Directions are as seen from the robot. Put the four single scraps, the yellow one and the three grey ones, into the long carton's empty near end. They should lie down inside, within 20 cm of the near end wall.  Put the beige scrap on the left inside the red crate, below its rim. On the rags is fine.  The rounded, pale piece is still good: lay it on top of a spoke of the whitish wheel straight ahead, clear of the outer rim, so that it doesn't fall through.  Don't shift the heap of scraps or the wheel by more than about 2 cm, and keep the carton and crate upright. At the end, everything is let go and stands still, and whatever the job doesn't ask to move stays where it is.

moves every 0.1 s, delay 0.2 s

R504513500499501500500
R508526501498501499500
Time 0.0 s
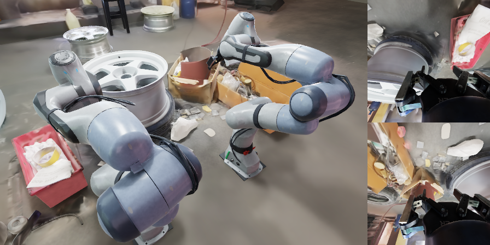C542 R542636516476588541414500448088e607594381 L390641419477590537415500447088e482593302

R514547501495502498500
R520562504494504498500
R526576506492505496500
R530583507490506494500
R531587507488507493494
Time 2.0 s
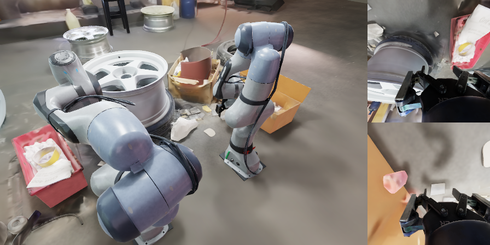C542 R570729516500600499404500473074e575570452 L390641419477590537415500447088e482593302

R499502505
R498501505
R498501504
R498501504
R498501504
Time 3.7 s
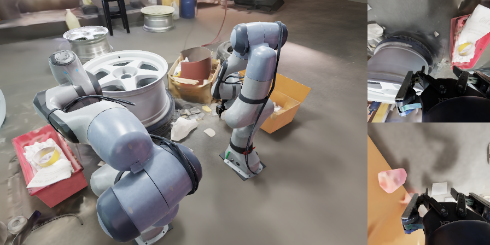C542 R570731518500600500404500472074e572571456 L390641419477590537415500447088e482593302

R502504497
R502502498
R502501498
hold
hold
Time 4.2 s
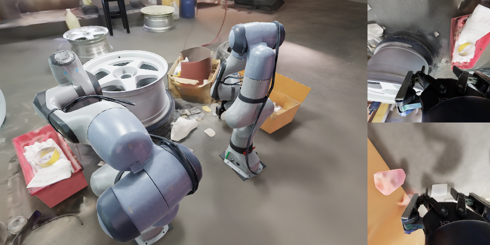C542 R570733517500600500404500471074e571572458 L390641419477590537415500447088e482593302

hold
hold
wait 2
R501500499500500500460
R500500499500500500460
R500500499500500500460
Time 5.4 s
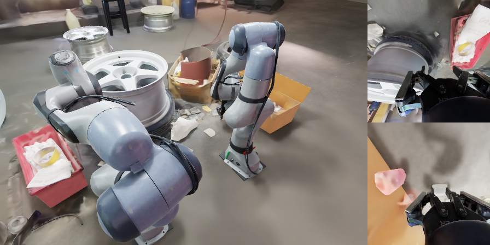C542 R570733517500600500404500471042e571572458 L390641419477590537415500447088e482593302

hold
R500496500
R500492500
R500488500
R500485500
R499485500
R498485499
R498487498
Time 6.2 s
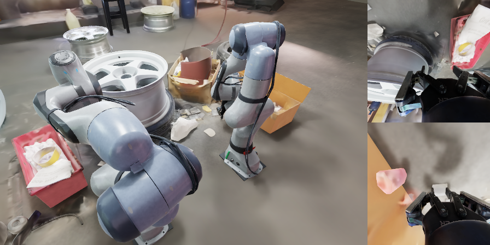C542 R571732518501600500405501470042e571572457 L390641419477590537415500447088e482593302

R498488498
R498489497
R499489497
R498489498
R497491499
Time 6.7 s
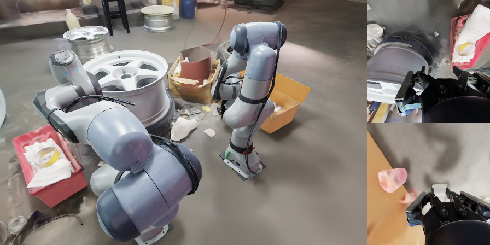C542 R571731518501600500405501470042e572572456 L390641419477590537415500447088e482593302

R496495499
R497499498
R498502498
R499503499
R500503500
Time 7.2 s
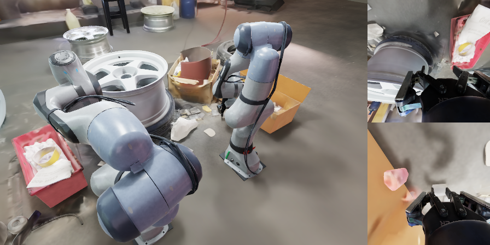C542 R570728517499600500404500471042e574570452 L390641419477590537415500447088e482593302

R501502501
R502502502
R502502502
R502502502
R501502502
R501502502
R501502502
R506491500
R511480499
R521458494499500501490
R530436489498500504490
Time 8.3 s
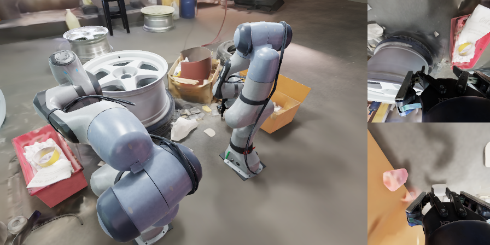C542 R571728517501600500405501470042e577570448 L390641419477590537415500447088e482593302

R540418486497499506490
R547407483497498508490
R554408482498495508490
R560414483498493507490
R569430491499492505490
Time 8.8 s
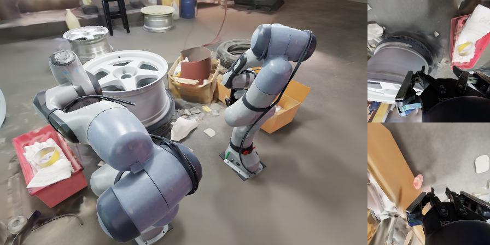C542 R586706513498600493405496470042e587569426 L390641419477590537415500447088e482593302

R577445498498491503490
R585468506499491500490
R590485512498490498490
R592506511498489495490
R593521510497489492490
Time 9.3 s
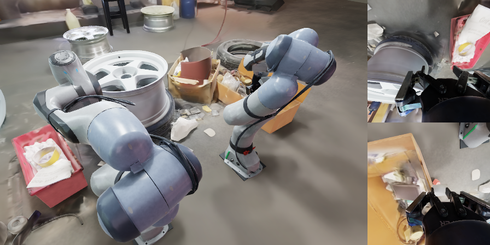C542 R614687512495600495408493462042e593573410 L390641419477590537415500447088e482593302

R592536505498489489490
R590545499499489488490
R583553491499490488490
R578558486499491488490
R559551488498493491490
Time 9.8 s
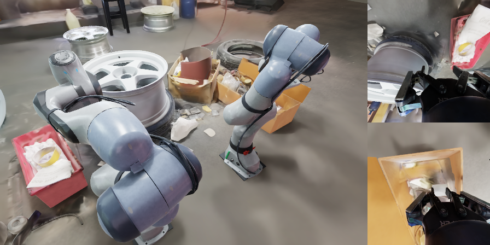C542 R646699512505600498412503452042e593571426 L390641419477590537415500447088e482593302

R541544491497495494490
R526533496496497496490
R518525500497498497490
R512516503
R510511505
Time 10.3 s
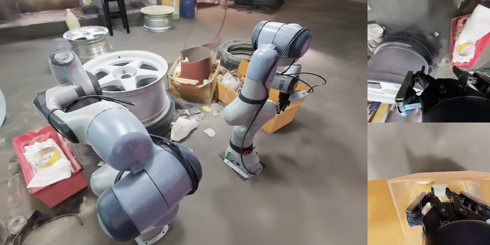C542 R661715506512599498415509448042e590571449 L390641419477590537415500447088e482593302

R508506504
R508503504
R507502504501499501517
R506501505501499501517
R505501505500499501517
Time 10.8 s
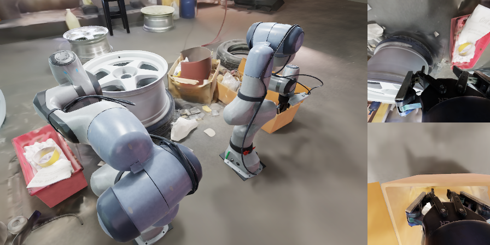C542 R662717506513599497415510448042e588573457 L390641419477590537415500447088e482593302

R505501506500499501513
R504501505
R503501502
R502501500
hold
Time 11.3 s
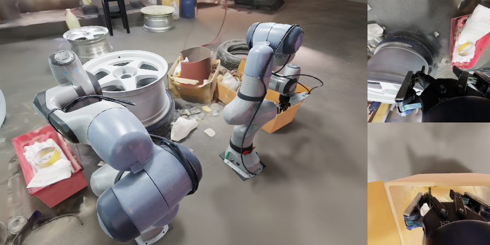C542 R663717508513599498416510447058e588573458 L390641419477590537415500447088e482593302

hold
hold
R498499500
R498499500
R498499500
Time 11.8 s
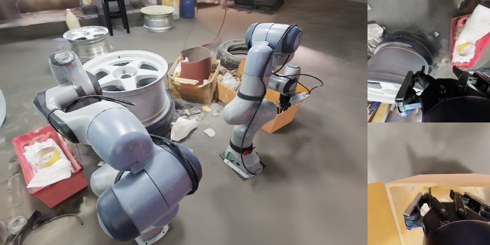C542 R664718507513599496416509447058e588574459 L390641419477590537415500447088e482593302

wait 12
R496490504
R494481507
R488467512
R483457516
R467445519499500501500
R453437520498500502500
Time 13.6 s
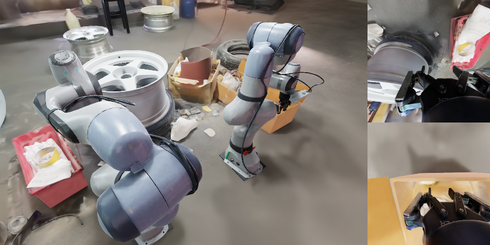C542 R662712509513599495416508446058e589572450 L390641419477590537415500447088e482593302

R437438515497499503500
R426442511496498502500
R420456501495497501500
R417470493493497499500
R415486485492497499500
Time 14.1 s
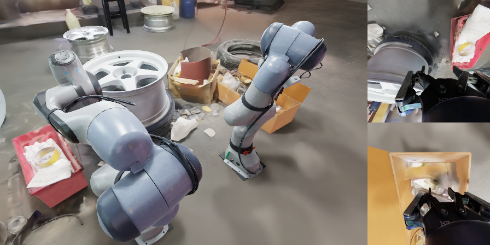C542 R637691515505599490417499444058e594570425 L390641419477590537415500447088e482593302

R414496481492497498500
R412503478493496499500
R410507477494496500500
R408510474495497502507
R409513472495497502507
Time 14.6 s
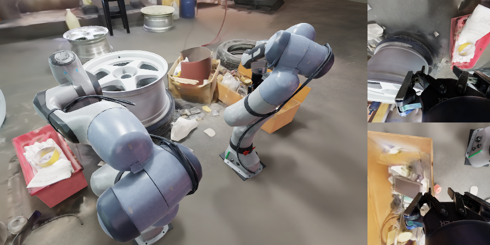C542 R605688510505598481422492438058e595572414 L390641419477590537415500447088e482593302

R410516469497496501507
R411518468498496501500
R412520466499496500500
R413523466501496500500
R415526465503496500500
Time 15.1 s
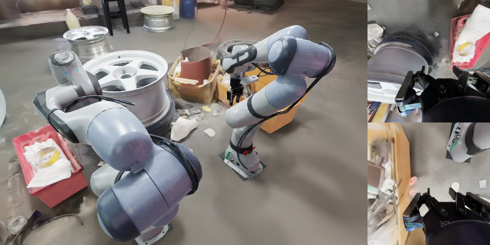C542 R571692499503597476427486433065e596573412 L390641419477590537415500447088e482593302

R417528463504496500500
R419529460505496499500
R421531457506496499500
R424534454506496498509
R426537451506496497509
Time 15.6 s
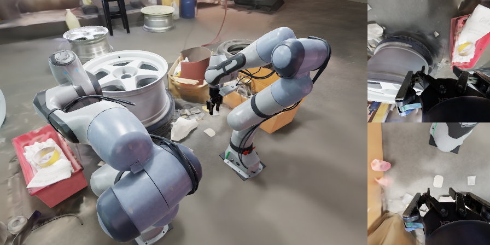C542 R539700486503598481433488426065e596572416 L390641419477590537415500447088e482593302

R432541446506496495509
R436544441505496495500
R445548435505496494500
R452551430504497494500
R465551435503498495500
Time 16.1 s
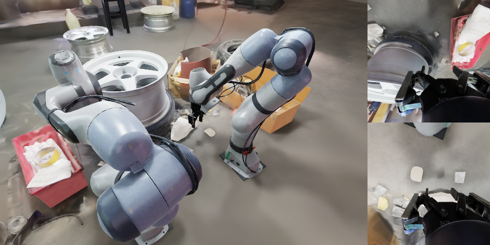C542 R513710466504600491439496421074e588570423 L390641419477590537415500447088e482593302

R474549441501500496500
R482544454499501497500
R487540464498502497500
R490534473498502497500
R491530478498502498500
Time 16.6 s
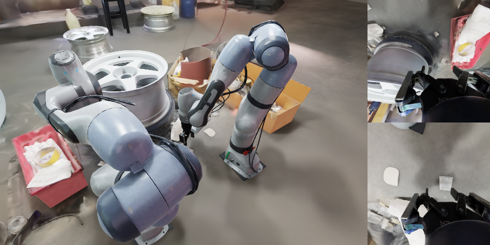C542 R505723447507600496442501419074e572568429 L390641419477590537415500447088e482593302

R492523483498502498500
R494518486498502498500
R495514488499502498500
R495512489
R496511489
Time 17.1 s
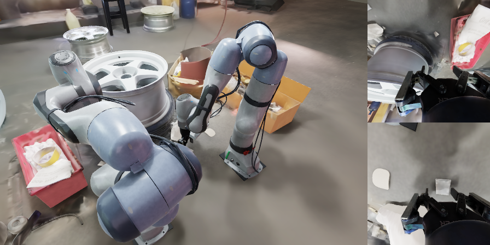C542 R504728444508600495442501419074e563569432 L390641419477590537415500447088e482593302

R496511489
R498511490
R499510493
R501507497
R501504500
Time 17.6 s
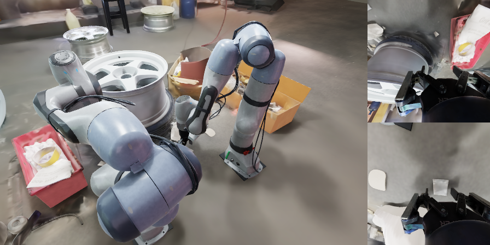C542 R503729442508600495441501419074e561569432 L390641419477590537415500447088e482593302

hold
R501498502
R501497502
R501497502
R501497502
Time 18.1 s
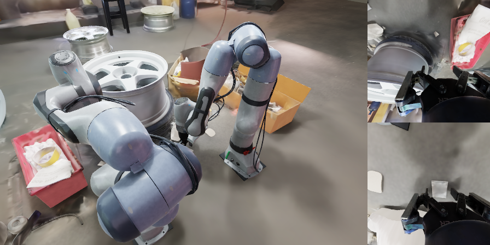C542 R502731441509599494441501420074e557570434 L390641419477590537415500447088e482593302

R501497502
R501497502
R501497502
R501497502
R501498501500501501500
R501499499
R501500499
R502502499
R503503499
R503503498
R504503498
R504503498
R504503498
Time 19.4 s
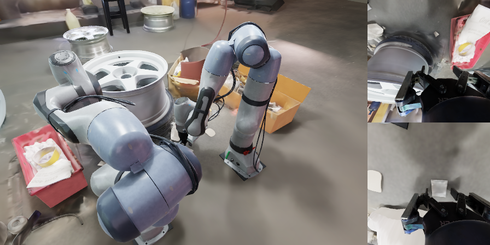C542 R502731441508599494440500420074e557570434 L390641419477590537415500447088e482593302

R504503498
R504503498
R503503498
R501502498
R500501498
R499501498
R499501498
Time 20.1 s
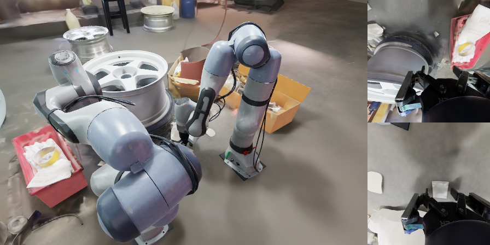C542 R503731441508599494440500420074e557570434 L390641419477590537415500447088e482593302

R499501498
R499501498
R499501499
hold
hold
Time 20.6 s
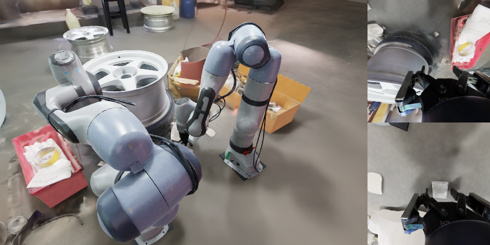C542 R503731441508599494439500420074e557570433 L390641419477590537415500447088e482593302

R499502500
R499503500
R499503500
R500503500
R500502500
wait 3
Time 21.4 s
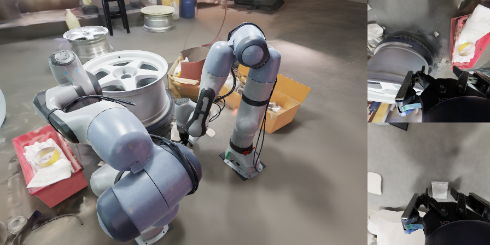C542 R503732441508599494439500420074e557570434 L390641419477590537415500447088e482593302

R499501500500500500460
R499500500500500500460
R499500500500500500460
R499500500500500500460
R498500500500500500460
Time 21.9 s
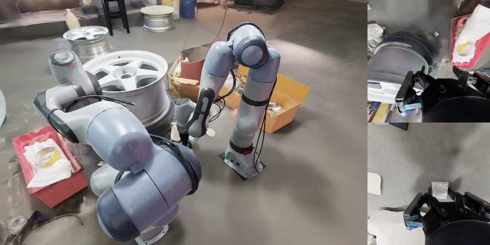C542 R503732441508599494440500420045e556570434 L390641419477590537415500447088e482593302

R499500500500500500464
R499500500500500500463
R499500500500500500463
hold
hold
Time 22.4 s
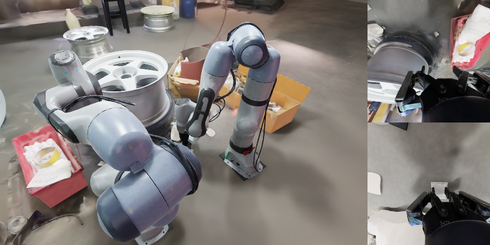C542 R503732440508599494440500420037e558570434 L390641419477590537415500447088e482593302

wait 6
R502488509
R503476517
R510464537
R517454556499501500490
R533449570498503500490
R546449575497504500490
R560452571497504499490
R569456564496504499490
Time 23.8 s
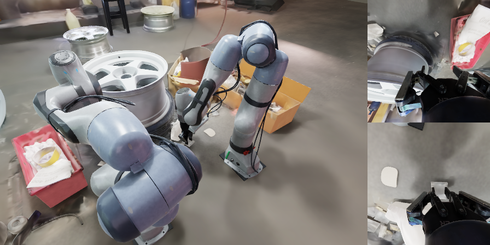C542 R506724455510599490438498422037e567568433 L390641419477590537415500447088e482593302

R576458555496505499490
R579460549496506499490
R581460544497507500490
R581460541498507501490
R582460538498508502490
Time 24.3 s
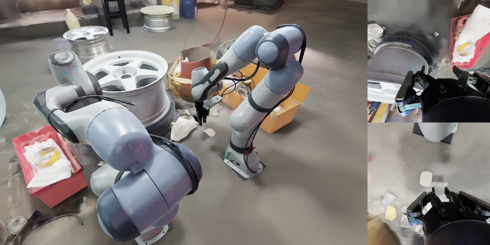C542 R533709481511597481431494428037e585569425 L390641419477590537415500447088e482593302

R583461536498508502490
R584463534499509503490
R585465532499509503490
R587467528500509504490
R588468526500508504490
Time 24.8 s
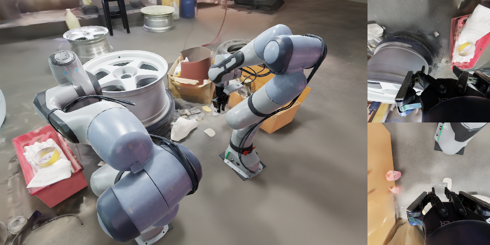C542 R559699496506597476423489437037e592571416 L390641419477590537415500447088e482593302

R590471522500508504490
R591473519500507504490
R593479515499506503490
R595485512498504501490
R598495506497502499490
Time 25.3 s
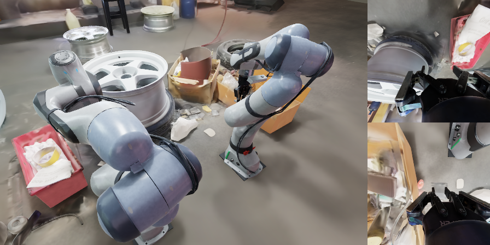C542 R591689507495597478417484447037e594572413 L390641419477590537415500447088e482593302

R599502501496500497490
R598515493495499497490
R595525487496499496490
R585542481496499496490
R575555475496498496490
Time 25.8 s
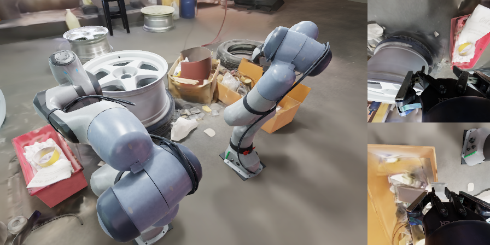C542 R625687509491597480415482450037e594571421 L390641419477590537415500447088e482593302

R555559474496498497490
R537558477496499498490
R520550481496500499490
R510543484496500499490
R505532488497500499490
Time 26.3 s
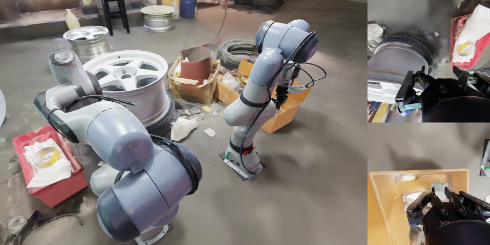C542 R648705502494598479415484449037e591570440 L390641419477590537415500447088e482593302

R502524490
R499516493
R496510495
R495506496501500502516
R495504497501500502516
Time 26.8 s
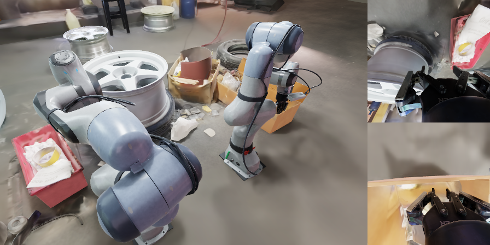C542 R651716499496597475415484449037e587572456 L390641419477590537415500447088e482593302

R495503497501500502516
R495503497501500502512
R495503497
R496503497
R497502498
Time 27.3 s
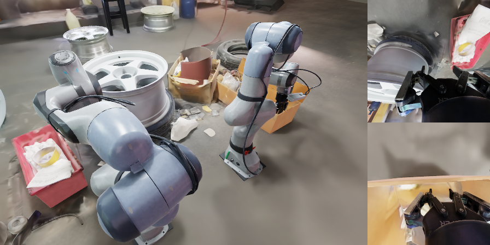C542 R651716498496597475416483449053e587573457 L390641419477590537415500447088e482593302

R499501498
hold
hold
hold
hold
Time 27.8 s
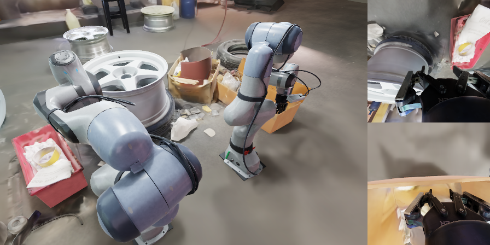C542 R650717498495597476416483449053e587572457 L390641419477590537415500447088e482593302

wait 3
R497486507
R494474513
R486455522502500499500
R478438528503500497500
R464428533511501492500
R452425534518500488500
R437430532525500485500
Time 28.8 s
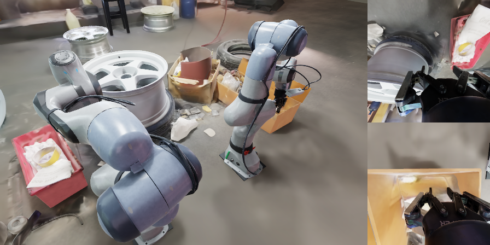C542 R647706505500597476416487448053e589571443 L390641419477590537415500447088e482593302

R426438526529500483500
R419450518529500482500
R417460516529500482500
R415474514527500485506
R417483514526500487506
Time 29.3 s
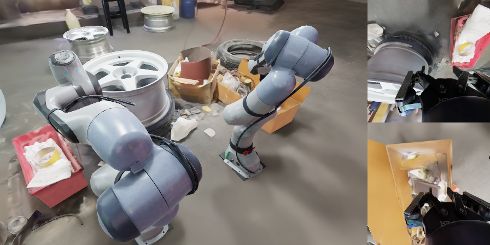C542 R621684519519598507417520447053e592573409 L390641419477590537415500447088e482593302

R420499515522500493506
R422511516520500497500
R426527518515500503500
R428539521512499507500
R430551524506498513500
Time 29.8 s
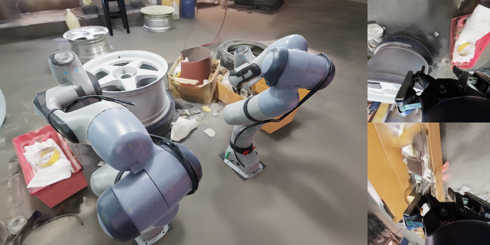C542 R588683526525591534419539456058e587575401 L390641419477590537415500447088e482593302

R431561527502498517500e481472609
R433568529498498521508
R434572530495497522508
R437574532493497522508
R440577532492496522500
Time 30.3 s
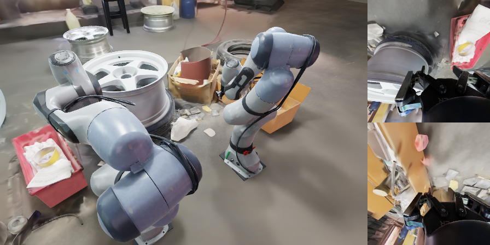C542 R562700533501590543413522455065e581570426 L390641419477590537415500447088e482593302

R450570527493497516500
R460562522494498510500
R471549516496498503500
R478534513
R485524510
